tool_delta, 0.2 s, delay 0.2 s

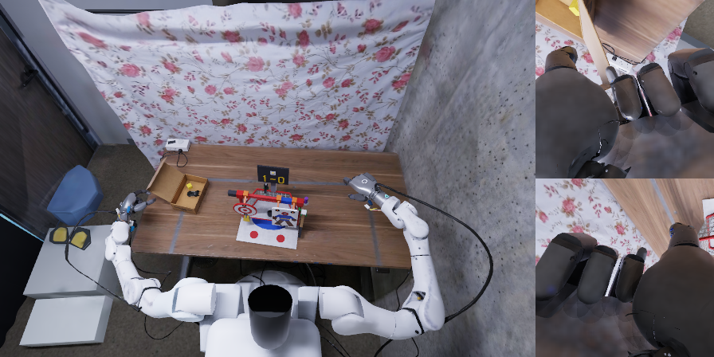R 347 1104 694, -11 91 41, 25 42 -87, 41, tips -43 -135 237, -42 -186 237, -13 -139 139, 5 -144 129, 24 -149 124. L -610 1276 762, 62 60 50, -70 14 70, 44, tips -60 141 226, -59 194 227, -25 148 130, -6 152 122, 13 163 111. Camera 1426, -1 82 57, 100 1 0

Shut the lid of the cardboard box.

R500500500500500500503t500499500i500500500 L493504503500499500503i500500500m500500500
